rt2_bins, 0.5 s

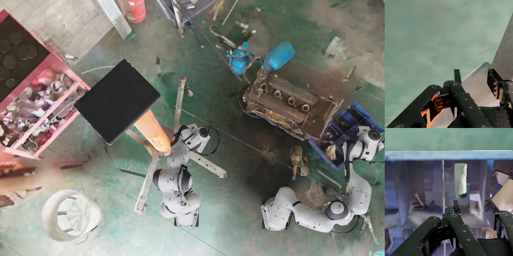R 411 -804 178, -1 0 -100, -65 76 1, 37. L 451 325 84, 0 47 -89, -88 42 22, 39. Camera 1 7 2567, 21 10 -97, 2 -99 -10

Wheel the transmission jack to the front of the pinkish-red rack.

0 128 128 128 128 128 128 147 112 133 128 128 135 126 138
